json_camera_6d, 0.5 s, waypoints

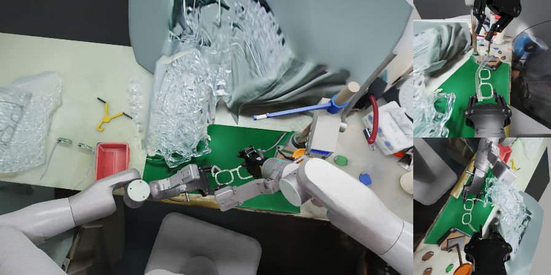R 99 60 820, -35 -9 93, -41 -88 -25, 21. L 35 127 953, 89 -11 43, 28 90 -33, 44. Camera 1003, 0 -29 -96
{"right": {"position": [0.099, 0.060, 0.820], "rotation": [-0.840, 0.469, -0.273, -0.411, -0.878, -0.245], "gripper": 0.021}, "left": {"position": [0.035, 0.127, 0.953], "rotation": [0.354, -0.413, -0.839, 0.275, 0.904, -0.329], "gripper": 0.044}}

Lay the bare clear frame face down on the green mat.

{"right": {"position": [0.099, 0.060, 0.820], "rotation": [-0.839, 0.470, -0.274, -0.412, -0.878, -0.244], "gripper": 0.021}, "left": {"position": [0.038, 0.139, 0.984], "rotation": [0.368, -0.364, -0.856, 0.259, 0.924, -0.281], "gripper": 0.000}}
